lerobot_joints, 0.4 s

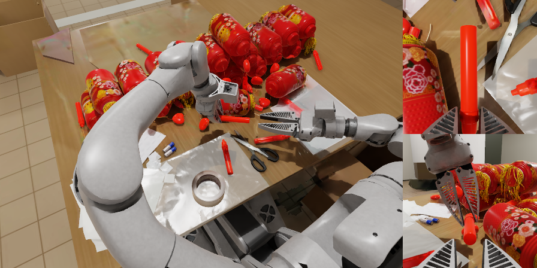R joints -153 -32 67 -160 68 -24 28, 362 -176 108, 75 63 -21, 64 -77 -1, 31. L joints -41 29 112 -97 -43 9 -64, 477 -76 84, 3 -36 -93, -66 70 -29, 23. Camera 55 287 749, 48 -33 -81, -56 -83 0
{"right_j1.pos": -152.5, "right_j2.pos": -32.5, "right_j3.pos": 67.0, "right_j4.pos": -159.7, "right_j5.pos": 67.9, "right_j6.pos": -24.4, "right_j7.pos": 28.0, "right_grip.pos": 26, "left_j1.pos": -41.0, "left_j2.pos": 29.0, "left_j3.pos": 112.4, "left_j4.pos": -97.2, "left_j5.pos": -43.5, "left_j6.pos": 8.7, "left_j7.pos": -64.2, "left_grip.pos": 19}

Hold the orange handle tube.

{"right_j1.pos": -149.6, "right_j2.pos": -37.4, "right_j3.pos": 60.3, "right_j4.pos": -158.0, "right_j5.pos": 64.9, "right_j6.pos": -23.3, "right_j7.pos": 24.1, "right_grip.pos": 27, "left_j1.pos": -41.0, "left_j2.pos": 29.0, "left_j3.pos": 112.4, "left_j4.pos": -97.2, "left_j5.pos": -43.5, "left_j6.pos": 8.7, "left_j7.pos": -64.2, "left_grip.pos": 0}
